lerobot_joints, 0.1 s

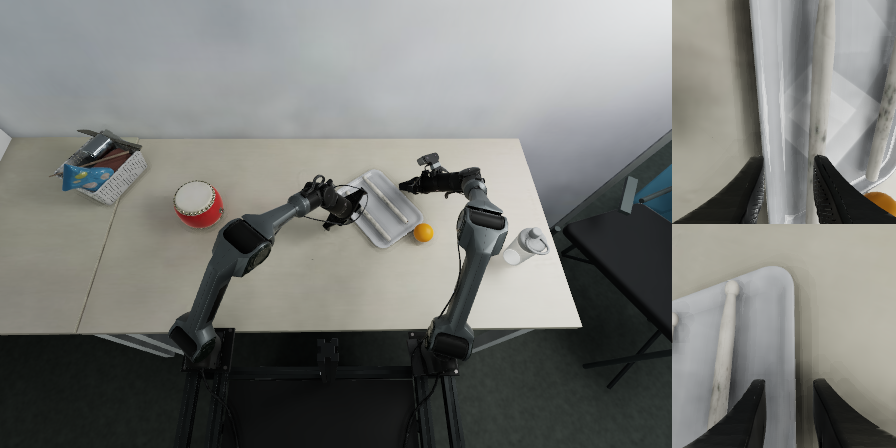R joints -22 138 -98 61 61 -77, 517 -265 44, 34 69 -64, 55 -70 -46, 27. L joints -40 133 -100 -28 37 -55, 394 -90 55, 20 -48 -86, 52 -69 51, 27. Camera -138 -23 999, 47 -1 -88, 1 -100 2
{"right_j1.pos": -21.9, "right_j2.pos": 137.9, "right_j3.pos": -98.3, "right_j4.pos": 60.9, "right_j5.pos": 60.6, "right_j6.pos": -76.7, "right_grip.pos": 27, "left_j1.pos": -39.9, "left_j2.pos": 132.6, "left_j3.pos": -99.8, "left_j4.pos": -27.9, "left_j5.pos": 37.4, "left_j6.pos": -55.2, "left_grip.pos": 27}

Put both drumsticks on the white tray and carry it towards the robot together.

{"right_j1.pos": -21.0, "right_j2.pos": 139.3, "right_j3.pos": -95.8, "right_j4.pos": 63.1, "right_j5.pos": 58.2, "right_j6.pos": -79.7, "right_grip.pos": 28, "left_j1.pos": -39.5, "left_j2.pos": 135.8, "left_j3.pos": -100.1, "left_j4.pos": -28.7, "left_j5.pos": 36.4, "left_j6.pos": -53.8, "left_grip.pos": 28}
